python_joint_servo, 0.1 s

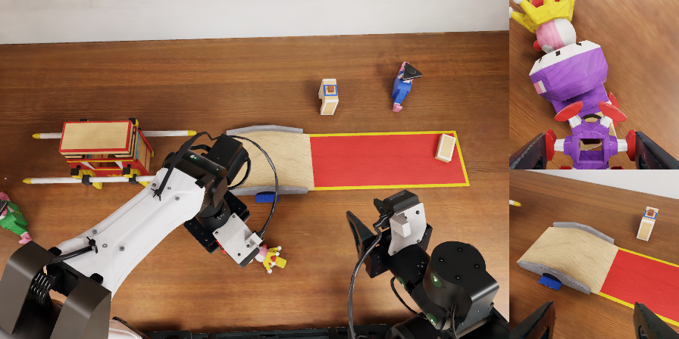R joints 23 19 25 -31 0 0, 211 -158 215, 83 35 -43, 39 -92 0, 51. L joints -32 95 62 -60 13 106, 209 78 82, -18 -16 -97, -69 73 0, 55. Camera 66 30 793, 36 -1 -93, -3 -100 0
right.servo_j([0.404, 0.328, 0.437, -0.546, 0.007, -0.001])
right.gripper.move(0.051)
left.servo_j([-0.562, 1.657, 1.075, -1.039, 0.220, 1.843])
left.gripper.move(0.055)

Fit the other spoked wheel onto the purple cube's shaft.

left.servo_j([-0.548, 1.664, 1.066, -1.025, 0.220, 1.844])
left.gripper.move(0.014)
